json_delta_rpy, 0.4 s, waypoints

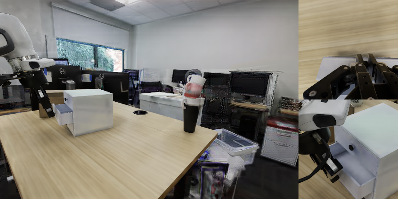R 363 37 87, 27 -9 -96, 25 97 -3, 14. Camera 145 -593 277, 80 57 -21, 59 -81 5

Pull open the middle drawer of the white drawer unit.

{"arm": {"position": {"x": -27.8, "y": 9.2, "z": 1.0}, "rotation": {"roll": 2.3, "pitch": 3.0, "yaw": 0.3}, "grip": 0.00}}
